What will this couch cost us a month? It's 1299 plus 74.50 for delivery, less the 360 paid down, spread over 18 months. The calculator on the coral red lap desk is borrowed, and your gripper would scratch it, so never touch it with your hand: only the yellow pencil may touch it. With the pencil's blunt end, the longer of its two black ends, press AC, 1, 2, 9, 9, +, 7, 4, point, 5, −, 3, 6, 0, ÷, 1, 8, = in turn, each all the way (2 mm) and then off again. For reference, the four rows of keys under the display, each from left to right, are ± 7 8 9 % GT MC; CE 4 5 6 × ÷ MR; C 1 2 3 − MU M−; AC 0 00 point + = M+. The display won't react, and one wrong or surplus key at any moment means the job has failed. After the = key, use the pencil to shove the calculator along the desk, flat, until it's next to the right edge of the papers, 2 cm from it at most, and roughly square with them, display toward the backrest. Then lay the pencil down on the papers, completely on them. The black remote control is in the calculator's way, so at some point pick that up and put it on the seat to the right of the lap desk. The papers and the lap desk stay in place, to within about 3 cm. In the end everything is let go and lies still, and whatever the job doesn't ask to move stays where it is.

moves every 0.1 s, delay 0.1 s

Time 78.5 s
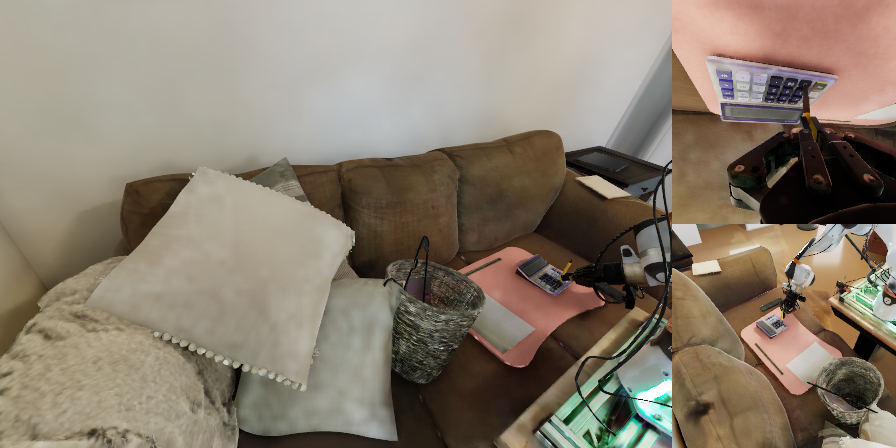C535 R724693455443565550432498426008e739555360

R516472522
R517477528
R518482532
R521485535
R522488535
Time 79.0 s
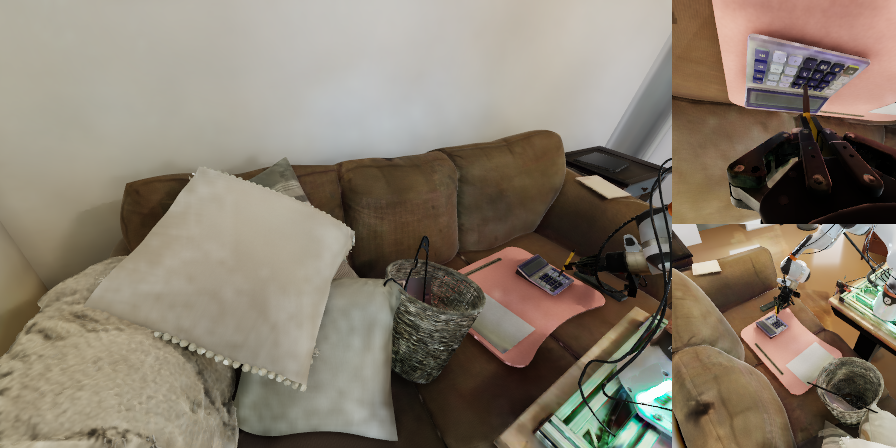C535 R731688465445565552432501427008e737554363

R519491531
R512502520
R506509510
R503511504
R502510502
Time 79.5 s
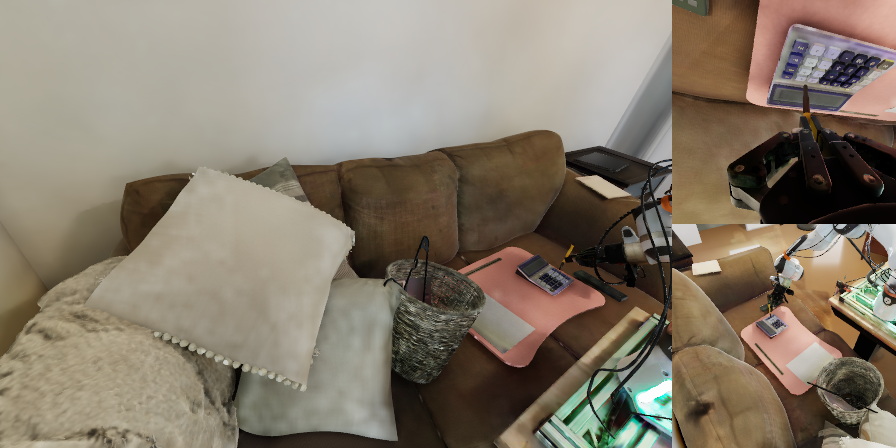C535 R736688473445566551432500427008e734558369

R502506502
R502503503
R502502504
R501501504
R501502504
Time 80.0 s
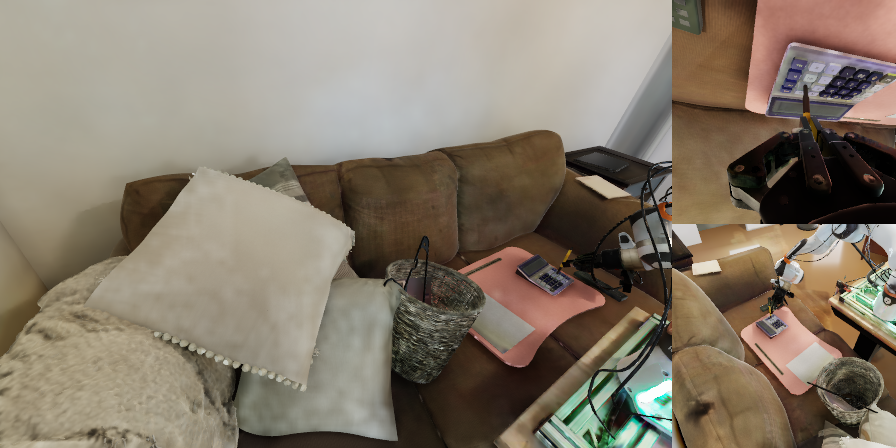C535 R736693473445565552432500427008e733563370

R501503503
R501503502
R501502501
R500502501
R500502501
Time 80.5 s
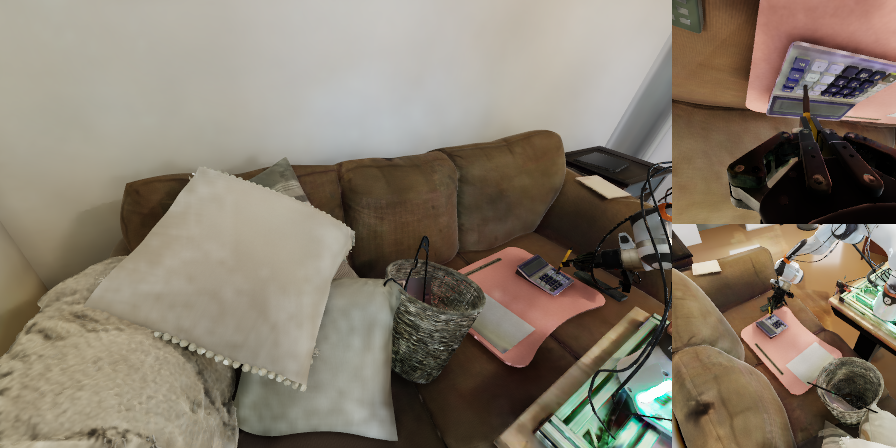C535 R736693473444564552432499427008e733564370

R500502501
R500502501
R500502501
R500502501
R501489501
R501475501
R491472491
R481471480
R471473469
R465476462
R465477459
R468478461
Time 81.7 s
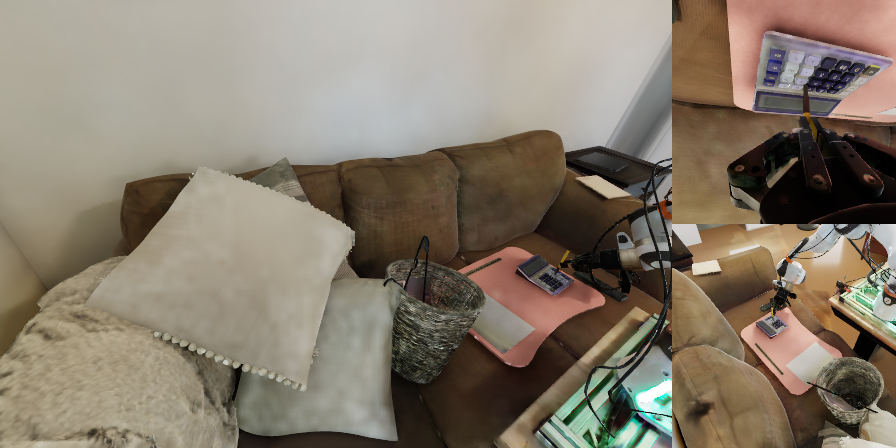C535 R730691468444566551432499427008e735558367

R473478467
R482485477
R490490485
R495492492
R498495495
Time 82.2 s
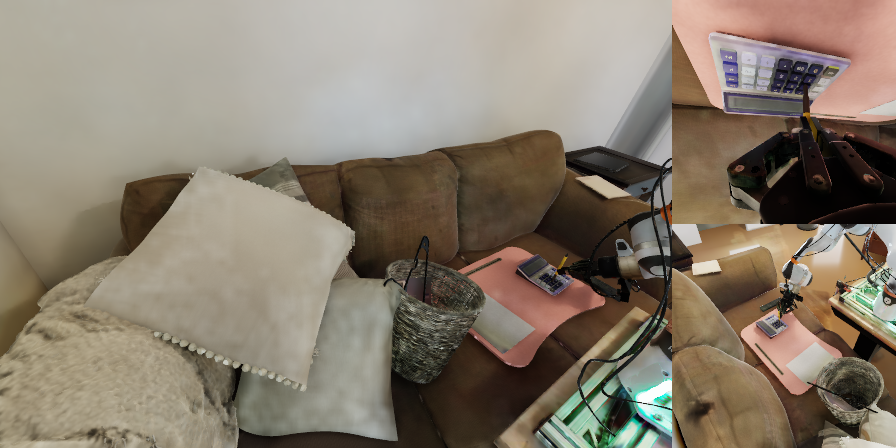C535 R722691460443565550432498426008e738555362

R498497496
R498500496
R498502498
R499503499
R500503501
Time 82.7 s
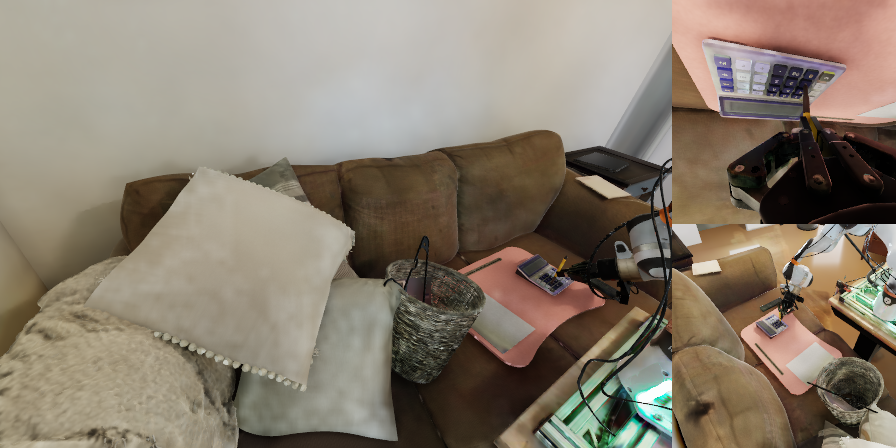C535 R721693458443565550433498426008e738555362

R501502501
R501502501
R501502501
R501501501
R501501501
R501501501
R501501501
R501501501
R501501501
R501487501
R501474501
R501470511
R500468520
R499472527
